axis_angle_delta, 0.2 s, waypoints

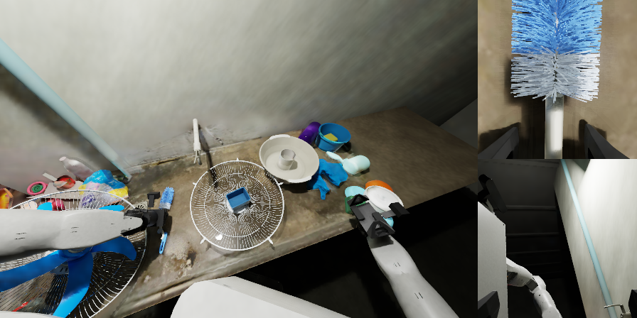R 415 -279 249, -3 58 81, 93 32 -19, 89. L 259 476 24, 37 12 -92, 30 -96 0, 45. Base. Head 15 52. Camera 143 73 730, 59 16 -79, 26 -97 0

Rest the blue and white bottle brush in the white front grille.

right position: 0.0 0.0 0.0; rotation: -0.56 0.47 0.68 0.2; gripper: 9.0
left position: 0.1 -0.1 -0.1; rotation: -0.20 0.06 -0.98 1.2; gripper: 4.6
base: 0.0 0.0 0.0
